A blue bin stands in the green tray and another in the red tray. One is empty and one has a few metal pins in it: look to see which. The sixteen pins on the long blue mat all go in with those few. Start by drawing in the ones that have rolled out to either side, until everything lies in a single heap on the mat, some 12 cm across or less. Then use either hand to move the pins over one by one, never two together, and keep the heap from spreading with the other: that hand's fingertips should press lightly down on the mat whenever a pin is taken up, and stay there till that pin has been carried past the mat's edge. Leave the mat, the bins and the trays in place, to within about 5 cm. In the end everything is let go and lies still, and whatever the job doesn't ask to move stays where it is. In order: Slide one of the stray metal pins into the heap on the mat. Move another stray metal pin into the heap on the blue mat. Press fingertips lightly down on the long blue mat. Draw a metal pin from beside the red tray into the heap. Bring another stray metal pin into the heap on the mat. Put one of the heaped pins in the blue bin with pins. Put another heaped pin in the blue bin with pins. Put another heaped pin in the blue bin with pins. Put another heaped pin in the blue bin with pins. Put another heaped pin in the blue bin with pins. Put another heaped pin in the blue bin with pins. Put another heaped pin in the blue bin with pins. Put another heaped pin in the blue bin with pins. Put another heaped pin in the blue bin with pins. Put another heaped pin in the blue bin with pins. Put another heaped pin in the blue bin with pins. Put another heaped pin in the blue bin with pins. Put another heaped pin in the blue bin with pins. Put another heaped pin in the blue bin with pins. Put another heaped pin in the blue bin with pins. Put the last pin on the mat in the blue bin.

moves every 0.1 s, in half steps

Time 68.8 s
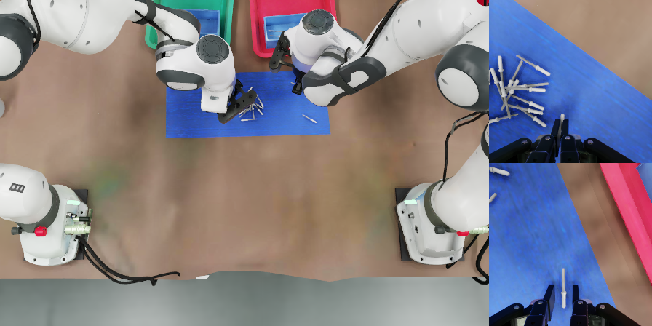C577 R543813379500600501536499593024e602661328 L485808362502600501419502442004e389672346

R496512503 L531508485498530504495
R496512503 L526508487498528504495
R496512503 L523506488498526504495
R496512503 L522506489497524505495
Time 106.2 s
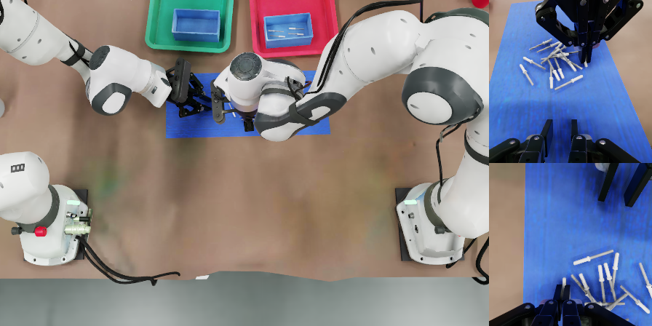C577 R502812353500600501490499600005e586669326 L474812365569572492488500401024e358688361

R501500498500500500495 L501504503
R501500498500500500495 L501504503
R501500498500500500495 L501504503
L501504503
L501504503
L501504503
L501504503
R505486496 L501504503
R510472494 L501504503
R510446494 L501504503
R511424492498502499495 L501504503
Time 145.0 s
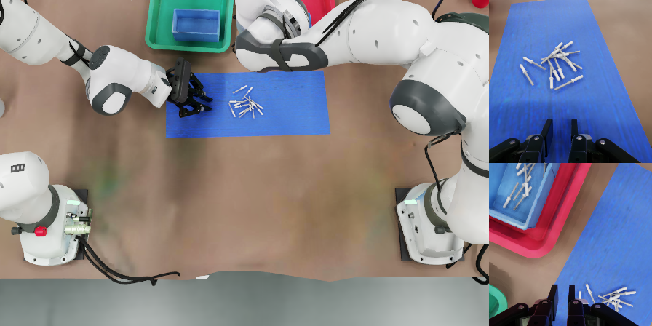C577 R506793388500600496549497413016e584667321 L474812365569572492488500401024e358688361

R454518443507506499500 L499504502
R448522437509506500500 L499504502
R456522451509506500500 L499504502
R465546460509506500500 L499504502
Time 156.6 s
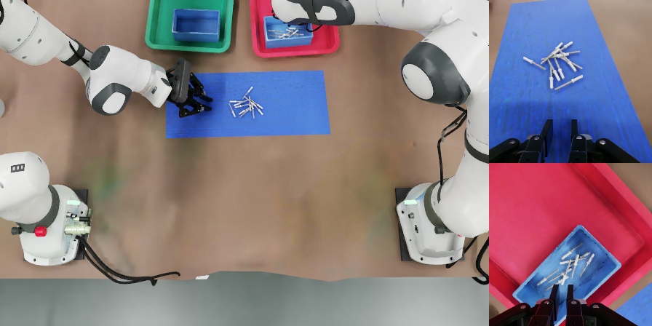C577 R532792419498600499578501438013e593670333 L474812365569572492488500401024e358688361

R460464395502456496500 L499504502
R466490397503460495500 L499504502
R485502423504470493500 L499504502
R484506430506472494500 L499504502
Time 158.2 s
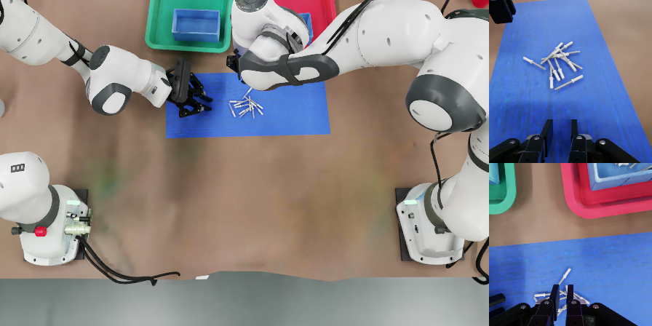C577 R504793377500600496600500495013e588665322 L474812365569572492488500401024e358688361

R471506441509470500500 L499504502
R464508432509466500500 L499504502
R473508446509472500500 L499504502
R469516444509470500500 L499504502
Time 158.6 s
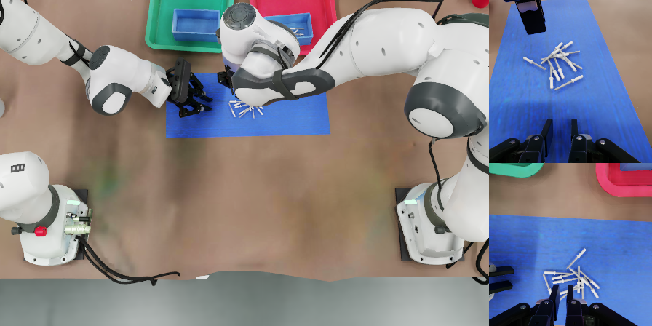C577 R498793367500600497600500509013e586665319 L474812365569572492488500401024e358688361

R466524445509468500500 L499504502
R463532443508466502500 L499504502
R469530453506472501500 L499504502
R480540471506474501500 L499504502
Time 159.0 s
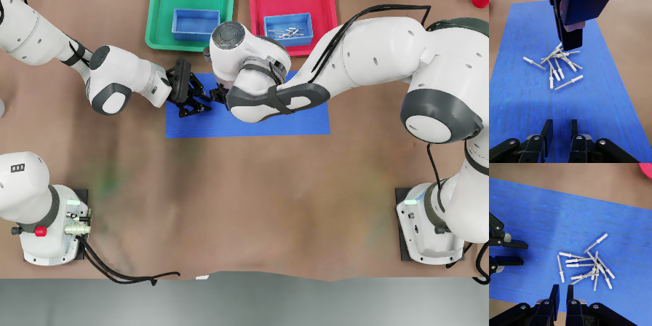C577 R493796358501600497597500524013e584666318 L474812365569572492488500401024e358688361

R488546489508476502500 L499504502
R493548501508478502500 L499504502
R494548503508480502500 L499504502
R493542501506482501500 L499504502
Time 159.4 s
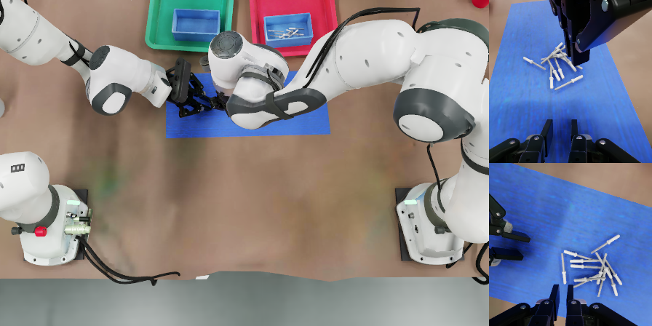C577 R493802357501600497594500533013e582668319 L474812365569572492488500401024e358688361

R492534502505484503500 L499504502
R492522502505488503500 L499504502
R491520504507492504500 L499504502
R490520506508494502500 L499504502
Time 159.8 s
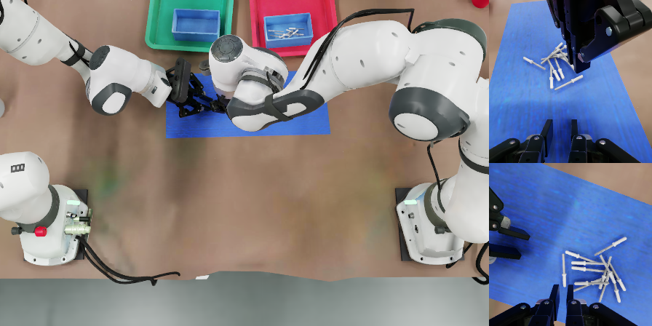C577 R493805357501600497593500537013e581670320 L474812365569572492488500401024e358688361

R492524507508496502500 L499504502
R493524505506496501500 L499504502
R493520505505498503500 L499504502
R492514507507498504500 L499504502
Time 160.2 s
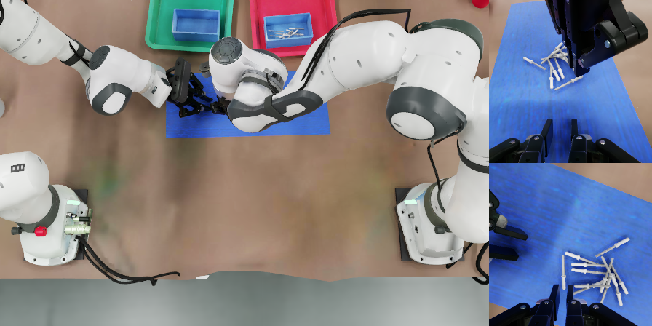C577 R493807357501600497593500538013e580671321 L474812365569572492488500401024e358688361

R492510507507498504500 L499504502
R492508507508498502500 L499504502
R494506506506498501500 L499504502
R494506506506498501500 L499504502
R494506506506498501500 L499504502
R494508506506498501500 L499504502
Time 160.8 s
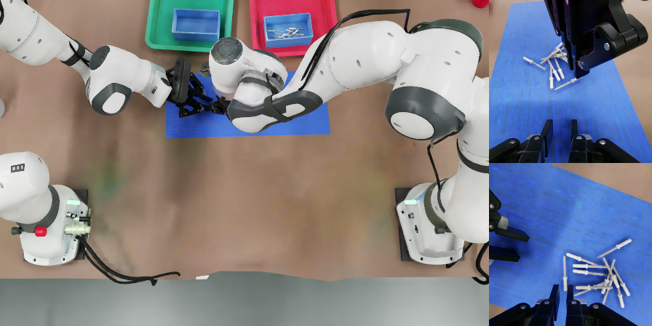C577 R492807357501600497593500538013e580671321 L474812365569572492488500401024e358688361

R495508504506498501500 L499504502
R495508504506498501500 L499504502
R495506504506498501500 L499504502
R495506504506498501500 L499504502
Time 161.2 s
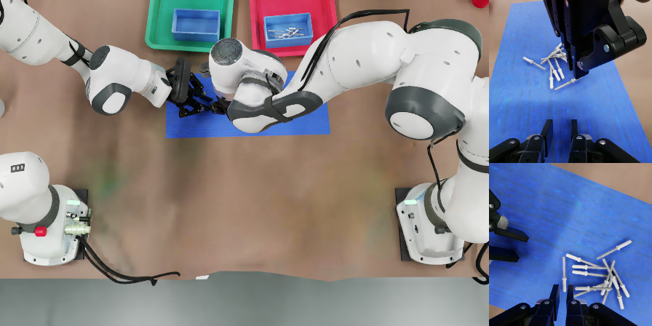C577 R492807357501600498592500539013e580671321 L474812365569572492488500401024e358688361

R494504503 L499504502
R494504503 L499504502
R494504503 L499504502
R494504503 L499504502
R495506504 L499504502
R496506503 L499504502
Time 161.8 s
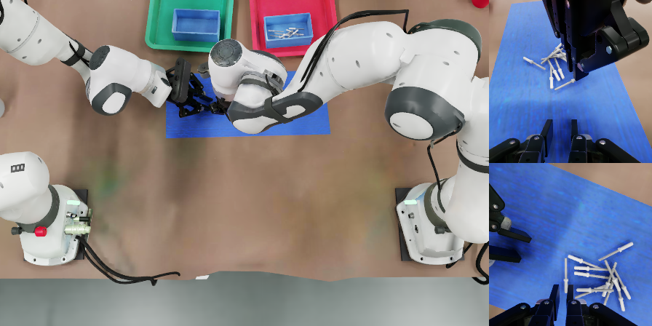C577 R492808357501600499592500540013e580671321 L474812365569572492488500401024e358688361

R499504502 L499504502
R501504503 L499504502
R502502505 L499504502
R502502505 L499504502
R502502505 L499504502
R503502504 L499504502
R503502504 L499504502
L499504502
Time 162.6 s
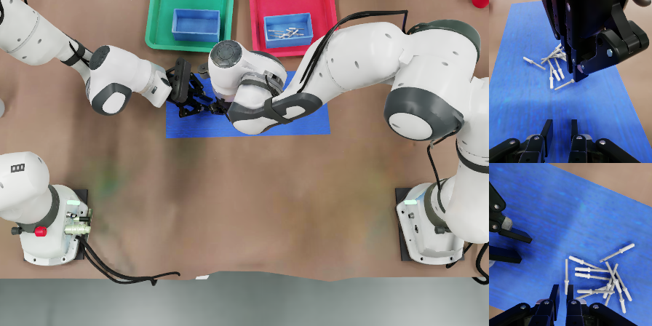C577 R491808357500600499592500540013e579671321 L474812365569572492488500401024e358688361

L499504502
L499504502
L499504502
L499504502
L499504502
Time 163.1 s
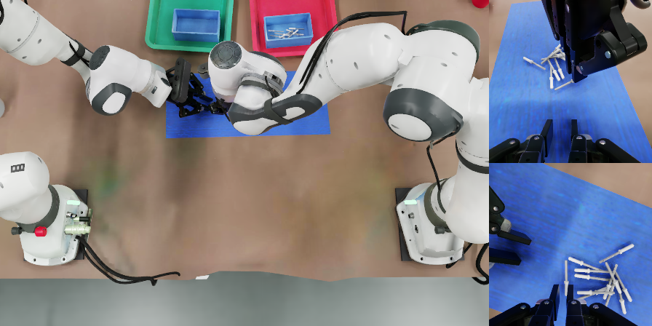C577 R491808358501600500592499539013e579671321 L474812365569572492488500401024e358688361

L499504502
L499504502
R502506501 L499504502
R499512502 L499504502
R499510502 L499504502
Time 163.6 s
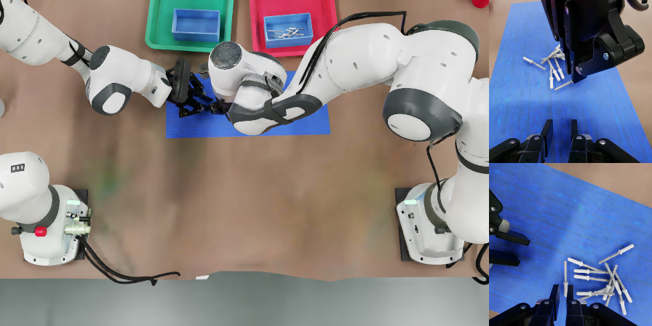C577 R492809358501600500592499539013e579672321 L474812365569572492488500401024e358688361

R499512502 L499504502
R497510501 L499504502
R497510501 L499504502
R497510501 L499504502
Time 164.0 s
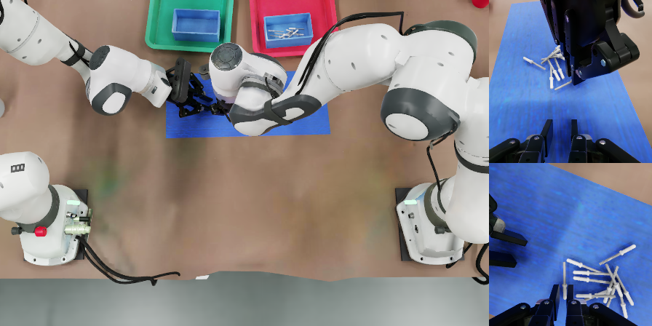C577 R492810358501600500592499539013e578672321 L474812365569572492488500401024e358688361

R497510501 L499504502
R497510501 L499504502
R497508501 L499504502
R496506503 L499504502
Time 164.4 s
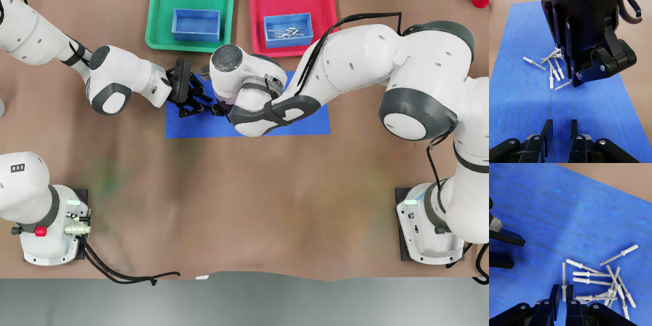C577 R492812358501600500592499539013e578673322 L474812365569572492488500401024e358688361

R496504503 L499504502
R496502503 L499504502
R496502503 L499504502
R496502503 L499504502
R496500503 L499504502
R496500503 L499504502
R496500503 L499504502
R496500503 L499504502
R496500503 L499504502
R496500503 L499504502
R496500503 L499504502
L499504502
L499504502
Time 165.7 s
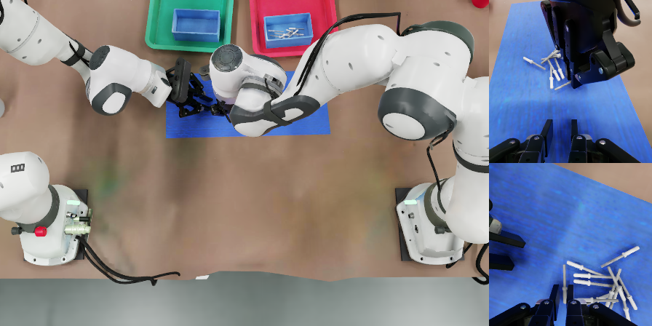C577 R491812358500600500592500539013e578674322 L474812365569572492488500401024e358688361

L499504502
L499504502
L499504502
L499504502
L499504502
R503502499 L499504502
R503506499 L499504502
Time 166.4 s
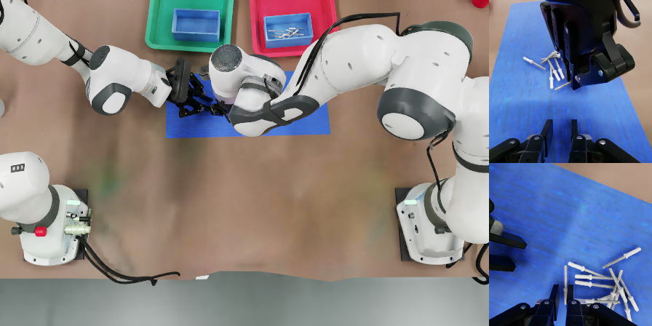C577 R491812358500600500592500539013e577674322 L474812365569572492488500401024e358688361

R503506499500500500487 L499504502
R501504498500500500487 L499504502
R499504497499500502490 L499504502
R497504496499500502495 L499504502
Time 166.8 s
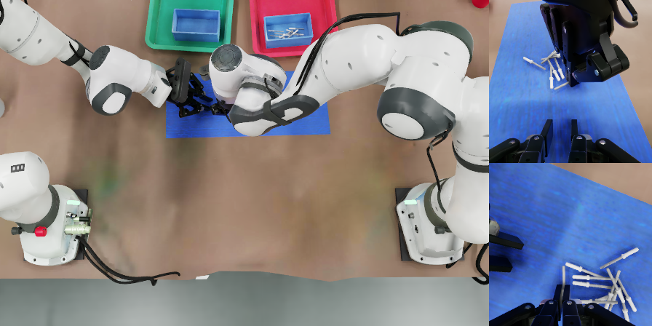C577 R492813358501600500592499539005e578674322 L474812365569572492488500401024e358688361

R497504496499500502495 L499504502
R497504496499500502495 L499504502
R497504496 L499504502
R497504496 L499504502
R497504496 L499504502
R497504496 L499504502
R501490494 L499504502
R505476491 L499504502
R505452491499502502495 L499504502
R507428492499504502495 L499504502
R517394507499522502495 L499504502
R532370520498538499495 L499504502
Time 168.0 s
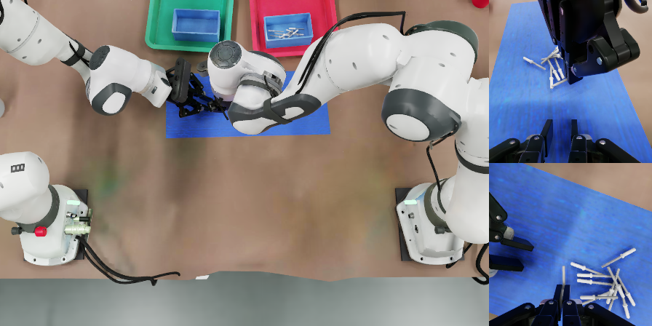C577 R490806359499600501594501535005e579671321 L474812365569572492488500401024e358688361

R552388542496546498495 L499504502
R567416560497546496495 L499504502
R573448566496542498495 L499504502
R576470569495540497495 L499504502
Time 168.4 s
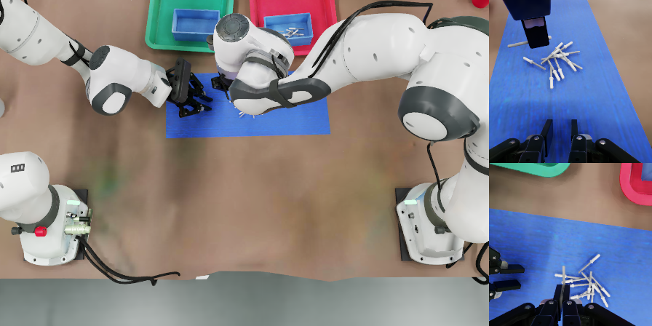C577 R495795370499600502599501515005e584666320 L474812365569572492488500401024e358688361

R575478567495540497495 L499504502
R570478564495540497495 L499504502
R567474565496540498495 L499504502
R563470567496542498495 L499504502
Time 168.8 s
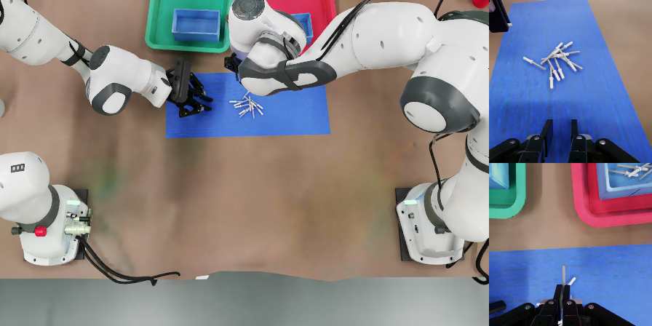C577 R504795381500600502600500496005e587666322 L474812365569572492488500401024e358688361

R557468566496540500495 L499504502
R556468568496540500495 L499504502
R557468570494540499495 L499504502
R556470568494540499495 L499504502
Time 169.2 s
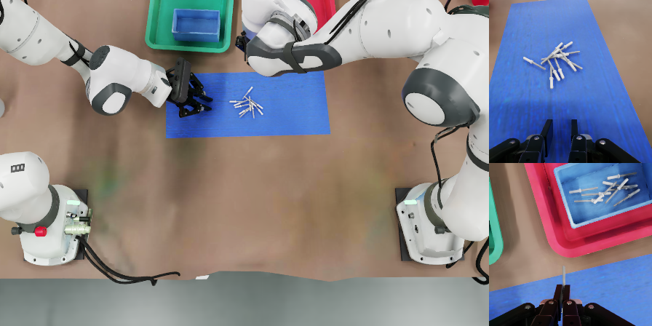C577 R511793393500600502597501477005e589666324 L474812365569572492488500401024e358688361

R553474570494540499495 L499504502
R552478572496542500495 L499504502
R547482572495540502495 L499504502
R546490574495540502495 L499504502
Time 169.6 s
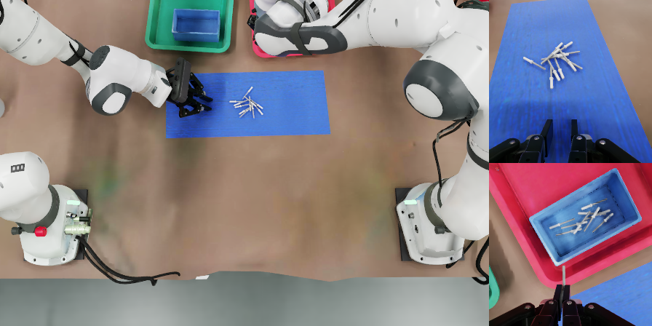C577 R519790405500600503591501458005e591667327 L474812365569572492488500401024e358688361

R547494576493540501495 L499504502
R545498575493540501495 L499504502
R539518570493542501495 L499504502
R532536561495542502495 L499504502
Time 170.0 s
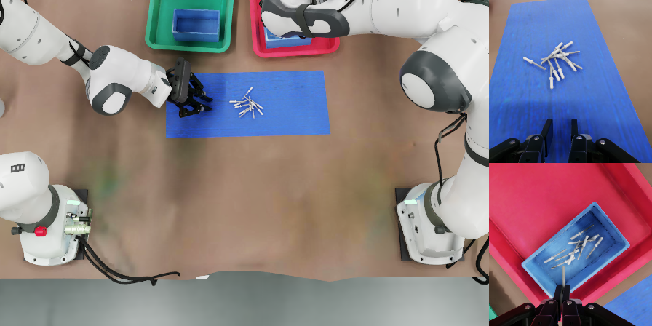C577 R526792416501600502581501442005e591670331 L474812365569572492488500401024e358688361

R527546549495538502495 L499504502
R516536534495528502495 L499504502
R505534521496520503495 L499504502
R496530511496516503495 L499504502
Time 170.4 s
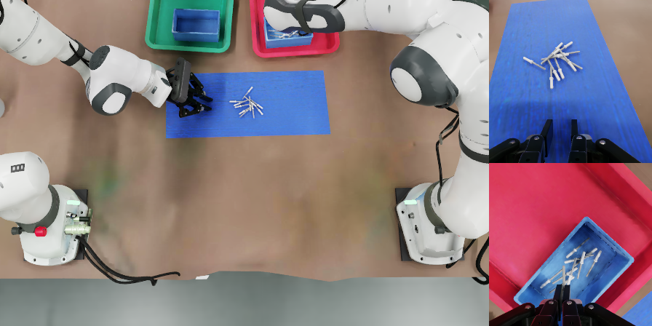C577 R530799421502600501573499432005e590674335 L474812365569572492488500401024e358688361

R494528506498514504495 L499504502
R494526506498512504495 L499504502
R494520506498510504495 L499504502
R495516504498508504495 L499504502
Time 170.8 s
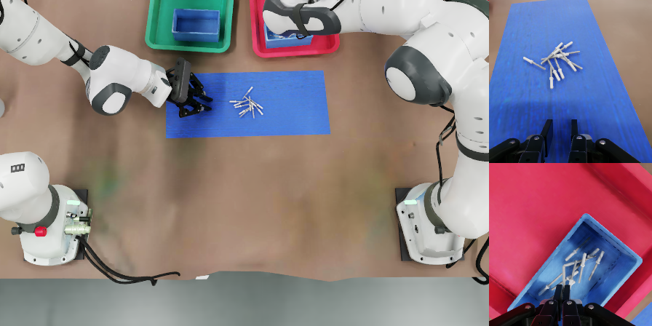C577 R529804421502600501570499429005e588677337 L474812365569572492488500401024e358688361

R495506504498508504495 L499504502
R497506505498506504495 L499504502
R497506505498504504495 L499504502
R497510505 L499504502
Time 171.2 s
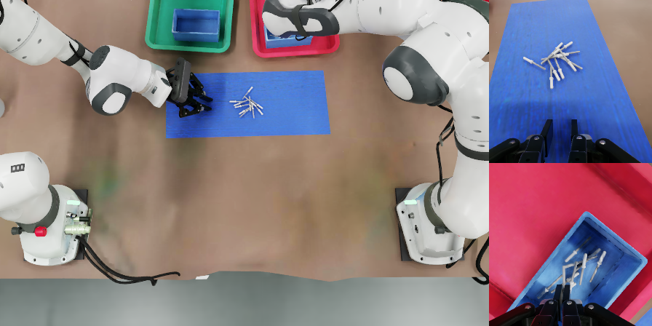C577 R529806421502600500569499428005e588678337 L474812365569572492488500401024e358688361

R497508505 L499504502
R498504504 L499504502
R497498505 L499504502
R498494504 L499504502
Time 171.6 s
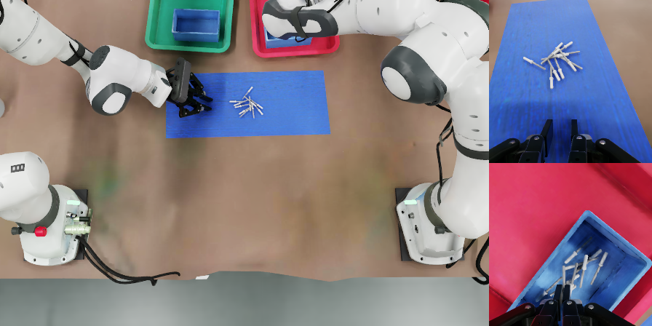C577 R529807421502600500569499428005e587679338 L474812365569572492488500401024e358688361

R497492505 L499504502
R498492504 L499504502
R498492504 L499504502
R498492504 L499504502
R498494504 L499504502
R498494504 L499504502
R499494502 L499504502
R498494504 L499504502
R498492504 L499504502
R498492504 L499504502
R498492504498504504515 L499504502
R499494502498504504515 L499504502
R499494502498504504514 L499504502
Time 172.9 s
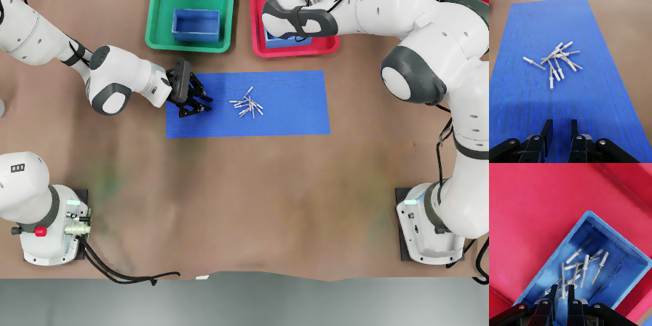C577 R529807421502600500569499428018e587679338 L474812365569572492488500401024e358688361

R499494502498504504505 L499504502
R499494502 L499504502
R499494502 L499504502
R501494503 L499504502
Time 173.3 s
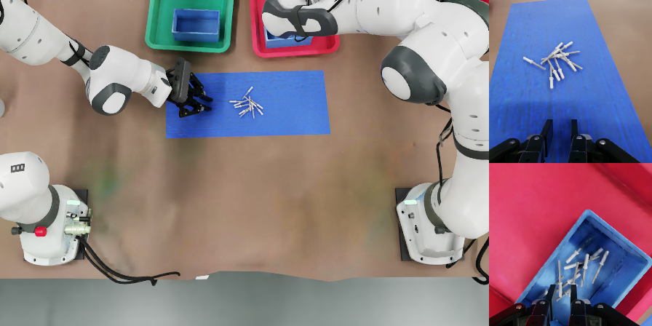C577 R529807421501600500568499427020e587679338 L474812365569572492488500401024e358688361

R501494503 L499504502
R502494501 L499504502
R500496500 L499504502
L499504502
R502482496 L499504502
R502470496 L499504502
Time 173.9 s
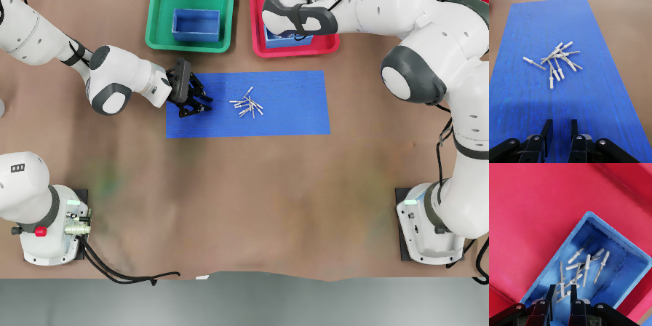C577 R528807422500600500568500426020e588679338 L474812365569572492488500401024e358688361

R504438493500496500500 L499504502
R509408489 L499504502
R498390458498492499500 L499504502
R490386428496490498500 L499504502
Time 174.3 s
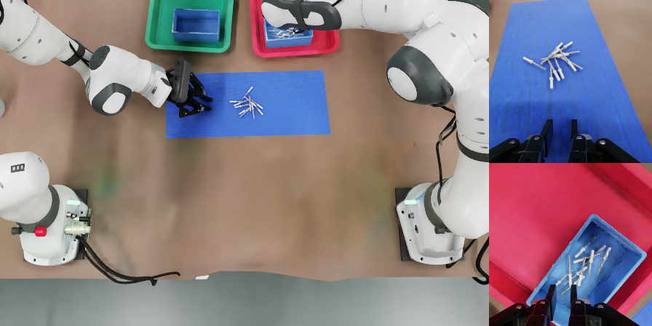C577 R526797423499600502568502427020e589675335 L474812365569572492488500401024e358688361

R479420402496488495500 L499504502
R474456383496488495500 L499504502
R475484381496492495500 L499504502
R477502384496494495500 L499504502
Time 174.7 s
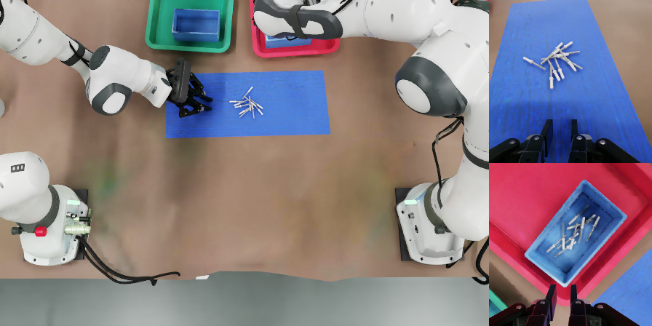C577 R519790410499600500571501430020e589669329 L474812365569572492488500401024e358688361

R477508393499494497500 L499504502
R477508401502494496500 L499504502
R475508401502494496500 L499504502
R475508401502494496500 L499504502
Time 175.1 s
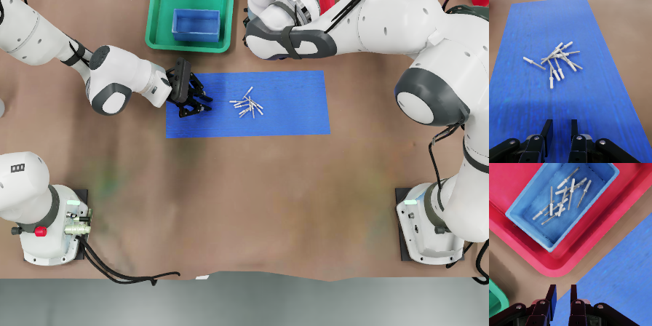C577 R512793397499600498573500432020e587667324 L474812365569572492488500401024e358688361

R474506406504494497500 L499504502
R475510409504492497500 L499504502
R475512409504492497500 L499504502
R478514412504492497500 L499504502
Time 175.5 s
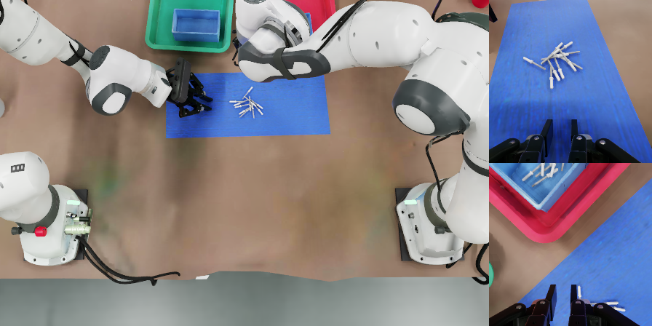C577 R505796385499600498575500434020e584667321 L474812365569572492488500401024e358688361

R487532429504494497500 L499504502
R496544445504494497500 L499504502
R504552463504494497500 L499504502
R509554480504494497500 L499504502
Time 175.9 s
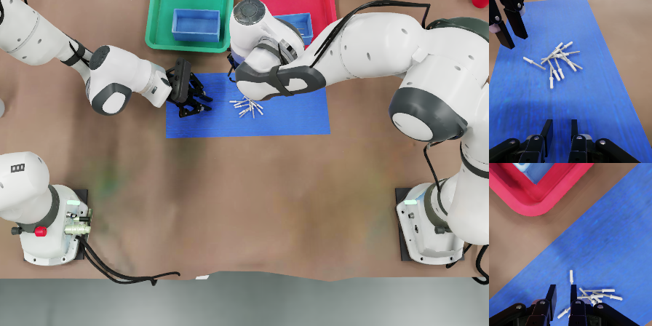C577 R503801377499600499576500436020e582668319 L474812365569572492488500401024e358688361

R509550489504496497500 L499504502
R507536492 L499504502
R507530492 L499504502
R506524494 L499504502
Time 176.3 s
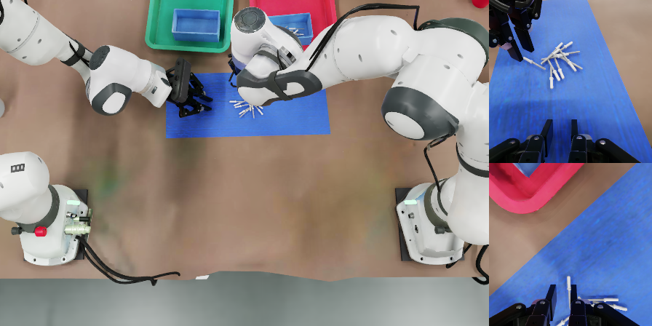C577 R503807377499600499577500436020e580670321 L474812365569572492488500401024e358688361

R506520494 L499504502
R506516494 L499504502
R506514494 L499504502
R504514493 L499504502
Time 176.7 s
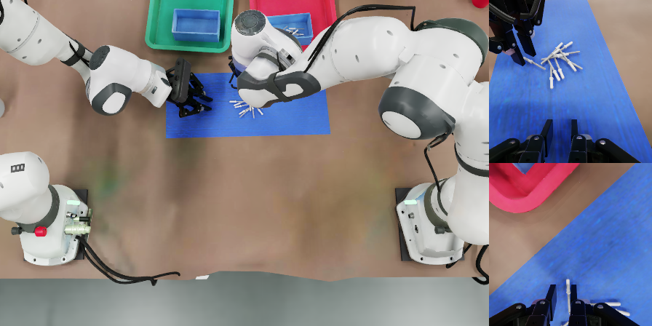C577 R503810377499600499577500436020e579671321 L474812365569572492488500401024e358688361

R503512495 L499504502
R503512495 L499504502
R503512495 L499504502
R503510495 L499504502
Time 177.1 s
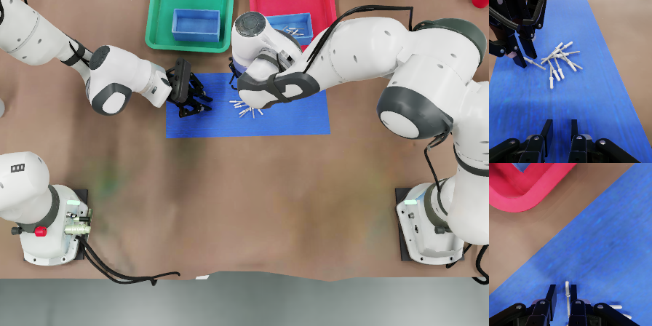C577 R503811376499600499577500436020e579672322 L474812365569572492488500401024e358688361

R503510495 L499504502
R503506495 L499504502
R503504495 L499504502
R502502496 L499504502
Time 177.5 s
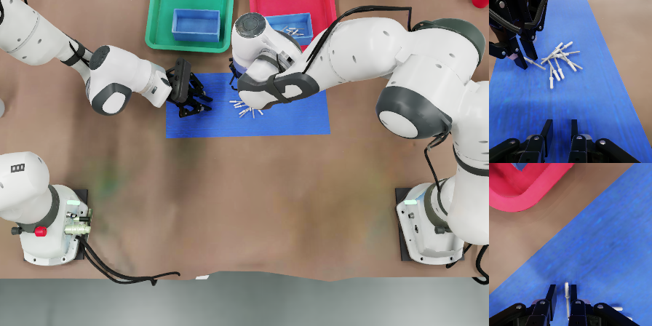C577 R503812376499600499577500436020e579672322 L474812365569572492488500401024e358688361

R502502496 L499504502
R502502496 L499504502
R502502496 L499504502
R502502496 L499504502
R501502494 L499504502
R501502494 L499504502
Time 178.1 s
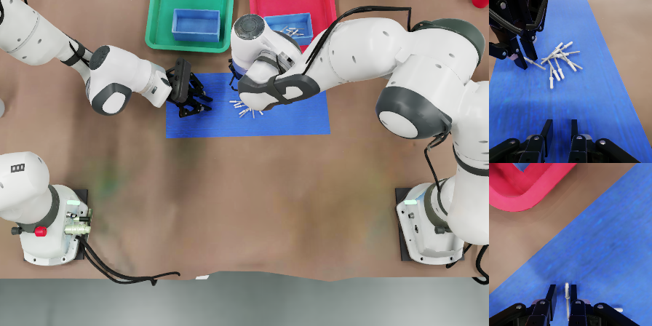C577 R503812376500600500577500437020e579673322 L474812365569572492488500401024e358688361

R503502495 L499504502
R504500497 L499504502
R504500497 L499504502
R504500497 L499504502
R504502497 L499504502
R504506497 L499504502
R504506497500500500480 L499504502
